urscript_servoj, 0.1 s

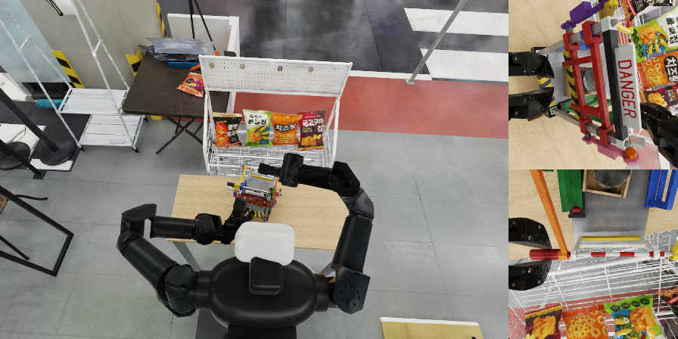R joints -109 -20 124 -88 -75 56 -2, 595 -126 168, 48 -4 -88, 86 -20 48, 18. L joints 108 128 73 -132 94 3 56, 406 40 156, 65 -33 -68, -43 -90 3, 17. Camera -125 42 1408, 52 -1 -85, 2 -100 3
servoj([-1.9023, -0.3413, 2.1673, -1.5407, -1.3113, 0.9767, -0.0326]) # right
rq_move(206) # right
servoj([1.8912, 2.2322, 1.2731, -2.3045, 1.6362, 0.0544, 0.9852]) # left
rq_move(208) # left

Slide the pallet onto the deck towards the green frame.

servoj([-1.9085, -0.3653, 2.1227, -1.5713, -1.2929, 1.0212, -0.0647]) # right
rq_move(255) # right
servoj([1.8689, 2.0752, 1.2347, -2.3447, 1.5397, 0.0890, 0.8121]) # left
rq_move(210) # left
